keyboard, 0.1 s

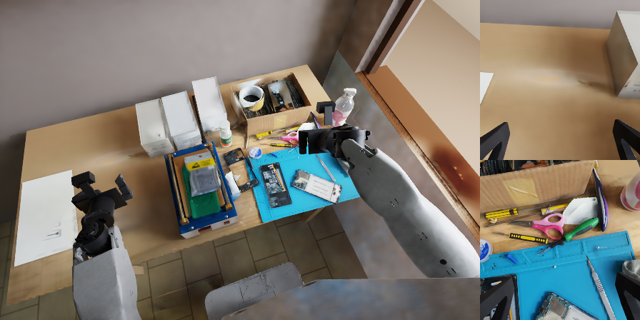R 223 621 389, -7 81 58, 99 1 10, 89. L -405 654 257, -35 44 83, 92 0 39, 89. Base. Head -18 62. Camera 783, -1 89 45, 100 1 0

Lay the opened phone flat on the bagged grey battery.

R> f1 s3 k2 L> f1 s1
